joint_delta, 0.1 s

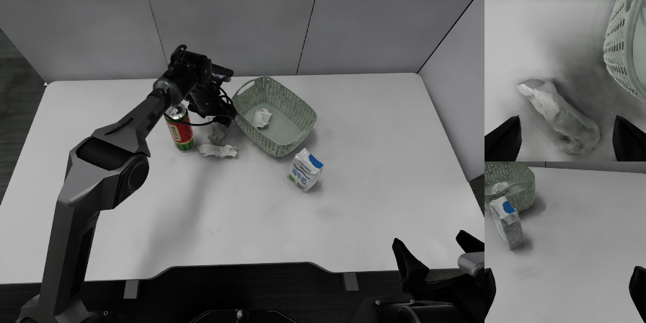R joints 2 -1 -24 2 58 -5, 115 -295 222, 88 7 -48, 9 -100 2, 99. L joints -23 142 -129 -3 68 5, 493 67 55, 17 -14 -98, -48 -88 4, 66. Camera 23 4 678, 47 -1 -88, -2 -100 0

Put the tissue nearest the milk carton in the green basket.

R500500500500500500501 L510531481480503446499
